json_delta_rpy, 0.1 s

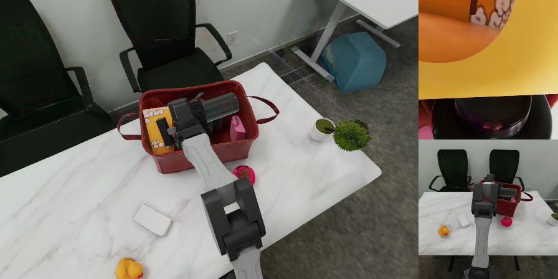R 483 -363 133, 45 -66 -60, 62 -26 74, 74. Camera 158 5 775, 33 -39 -86, -76 -65 0

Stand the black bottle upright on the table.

{}
